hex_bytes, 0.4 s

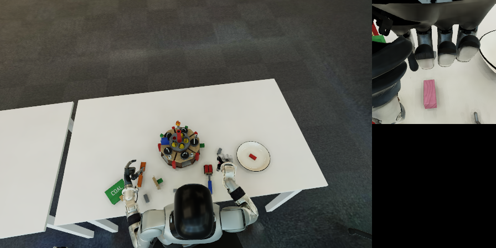R 151 1067 451, -20 98 -3, -14 -6 -99, 50, tips -15 -66 138, -16 -129 135, 2 -82 86, 16 -84 82, 28 -86 76. L -259 1005 426, 68 -15 72, -72 5 69, 48, tips 13 67 138, 11 129 135, 17 82 84, 30 83 78, 44 87 71. Camera 1121, -2 83 56, 100 2 0

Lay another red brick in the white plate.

78C83882D7C780B7B14EB80080080080080080080080080080080080080080080080080080080080080061A800800800800800800800800800800800800800800800
